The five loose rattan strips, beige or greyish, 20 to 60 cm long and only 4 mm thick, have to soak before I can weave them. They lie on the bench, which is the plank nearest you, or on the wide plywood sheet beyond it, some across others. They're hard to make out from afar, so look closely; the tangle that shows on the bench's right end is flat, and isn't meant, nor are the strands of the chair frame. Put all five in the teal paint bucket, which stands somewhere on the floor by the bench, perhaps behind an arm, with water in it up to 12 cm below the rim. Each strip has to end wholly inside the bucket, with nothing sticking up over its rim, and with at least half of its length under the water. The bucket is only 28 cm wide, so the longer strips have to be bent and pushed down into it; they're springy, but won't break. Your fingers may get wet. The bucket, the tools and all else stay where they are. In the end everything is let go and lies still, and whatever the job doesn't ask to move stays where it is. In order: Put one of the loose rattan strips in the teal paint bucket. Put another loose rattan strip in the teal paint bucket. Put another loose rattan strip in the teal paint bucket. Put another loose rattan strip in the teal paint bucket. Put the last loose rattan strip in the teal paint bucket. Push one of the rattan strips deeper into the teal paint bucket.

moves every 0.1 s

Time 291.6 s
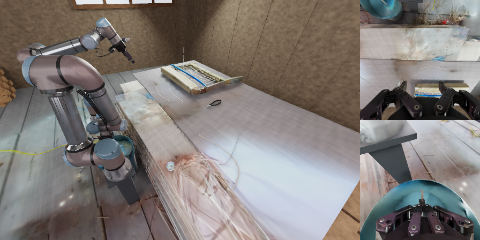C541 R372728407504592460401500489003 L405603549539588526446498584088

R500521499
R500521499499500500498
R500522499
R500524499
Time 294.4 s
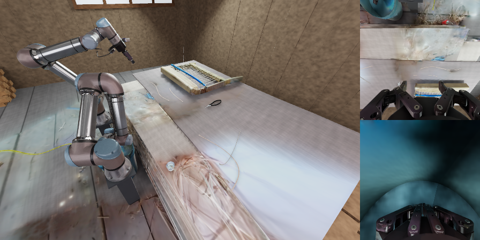C541 R372765406505590457401500489003 L405603549539588526446498584088

R500525500
R500525500
R500526500
R501521500
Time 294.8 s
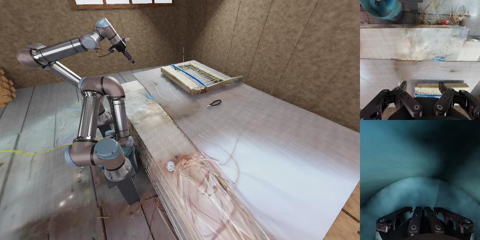C541 R372771406505590456401500489003 L405603549539588526446498584088

R501522500499500500498
R501522499
R501523499
R500524500
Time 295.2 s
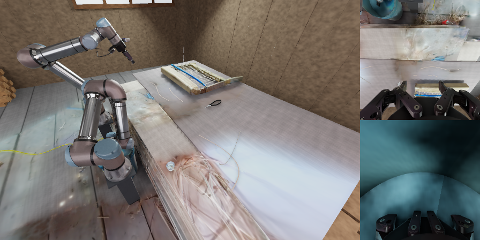C541 R372776406505590456401500489003 L405603549539588526446498584088

R500525500
R500526500
R500526500
R500522499
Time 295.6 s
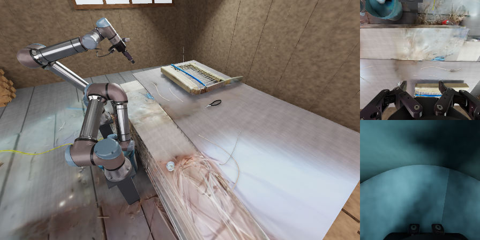C541 R372782406505589456401500489003 L405603549539588526446498584088

R500515499499500500530
R500510500499500500530
R500505500499500500530
R500503500499500500530
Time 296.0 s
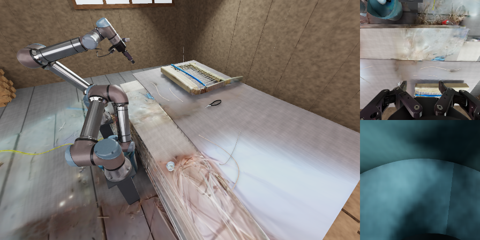C541 R372785406505589455401500489021 L405603549539588526446498584088

R500502500500500500518
hold
hold
hold
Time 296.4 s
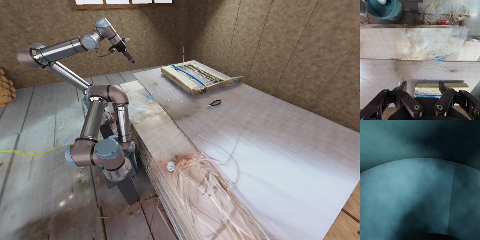C541 R372785406505589455401500489032 L405603549539588526446498584088

hold
hold
hold
hold
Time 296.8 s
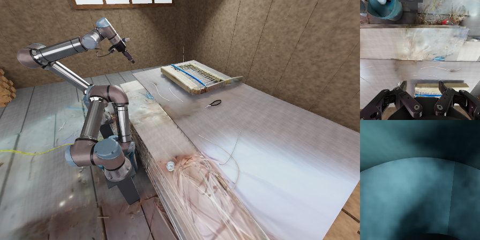C541 R372785406505589455401500489032 L405603549539588526446498584088

hold
R499479506
R498458513
R498438519
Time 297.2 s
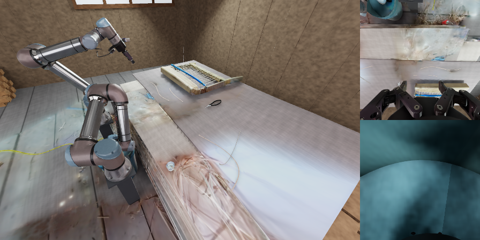C541 R372782407505589455401500489032 L405603549539588526446498584088

R497425522500498501500
R497418522501495502500
R498415520503492503500
R498413516505488505500
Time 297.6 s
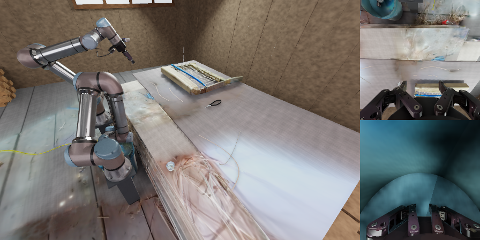C541 R372763413505590456401499486032 L405603549539588526446498584088

R499412513506484506500
R499411510508481508500
R499410508509478508500
R499410507509477509500
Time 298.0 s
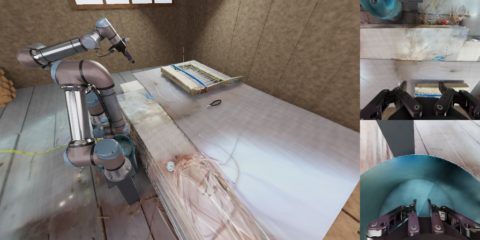C541 R371742416506593463404494471032 L405603549539588526446498584088

R500410506509476509500
R500411505509475510500
R500411505510475510500
R500411505510475510500
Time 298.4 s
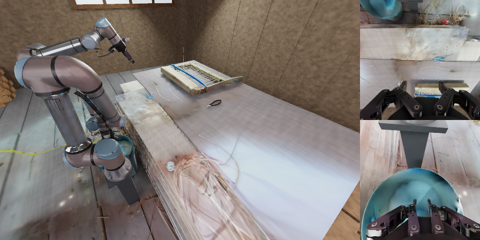C541 R371720418505596471413490452032 L405603549539588526446498584088

R499411505510475510500
R499432503508481507500
R500453502505487505500
R500473501503493503500
